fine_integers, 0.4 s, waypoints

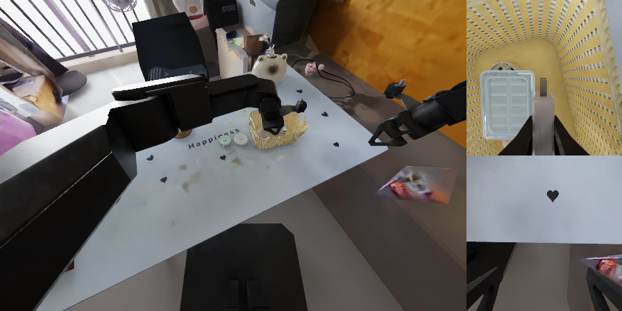R 468 -397 156, 16 8 -98, 42 -91 0, 81. L 576 -127 60, 0 -35 -94, -100 1 0, 17. Base. Camera 217 24 502, 50 2 -87, -1 -100 -2
46809,-39741,15582,-30181,-6622,-2645,8136,57555,-12661,5991,20171,-20345,3648,1742,0,0,0

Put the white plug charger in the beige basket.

46635,-39930,15407,-30213,-6639,-2579,8198,57547,-12612,5859,20170,-20388,3652,0,0,0,-2
